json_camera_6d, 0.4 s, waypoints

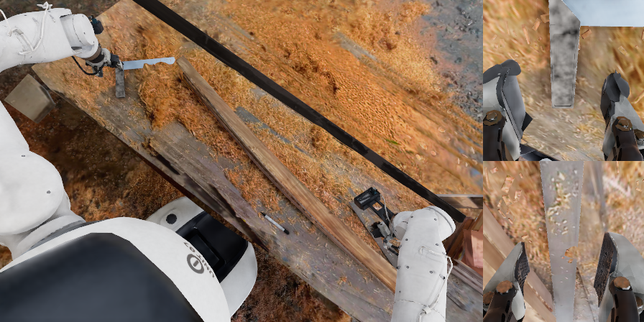R 438 202 868, 4 17 98, 84 -53 6, 57. L -463 -330 967, -2 5 100, 99 -15 3, 61. Camera 959, 0 -19 -98
{"right": {"position": [0.438, 0.202, 0.868], "rotation": [-0.536, -0.828, 0.165, 0.843, -0.534, 0.058], "gripper": 0.057}, "left": {"position": [-0.463, -0.330, 0.967], "rotation": [-0.146, -0.988, 0.047, 0.989, -0.145, 0.031], "gripper": 0.061}}

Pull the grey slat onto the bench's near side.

{"right": {"position": [0.439, 0.212, 0.922], "rotation": [-0.539, -0.826, 0.165, 0.842, -0.534, 0.076], "gripper": 0.056}, "left": {"position": [-0.463, -0.330, 0.967], "rotation": [-0.147, -0.988, 0.048, 0.989, -0.145, 0.030], "gripper": 0.061}}
